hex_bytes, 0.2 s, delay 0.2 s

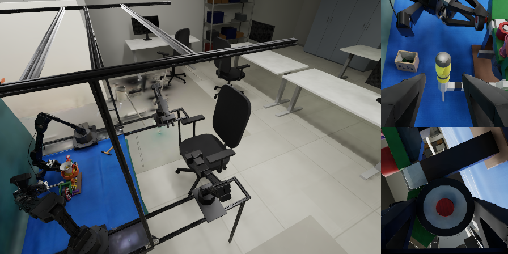R -916 1100 871, 98 20 -8, -16 92 36, 50. L -903 966 638, -33 49 80, 92 -1 39, 34. Camera 1182, 0 63 77, 100 0 0

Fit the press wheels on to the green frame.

7FB800806800800800DEE80080080080080080078A
